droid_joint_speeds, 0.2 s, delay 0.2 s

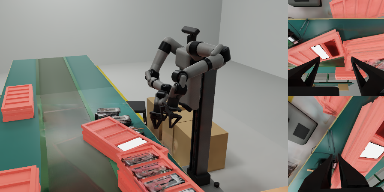R joints -32 -13 -80 -88 -61 48 -82, 338 255 119, 19 16 -97, 73 63 25, 15. L joints -50 92 -48 -99 -97 -59 8, 368 467 249, 25 0 -97, 2 100 1, 89. Camera 929 1630 860, -33 -88 -34, -94 35 0

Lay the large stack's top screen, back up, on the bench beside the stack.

[-0.40, 0.89, 0.08, -0.51, 0.33, -0.57, 0.21, 0.20, 0.00, 0.00, 0.00, 0.00, 0.00, 0.00, 0.00, 0.01]
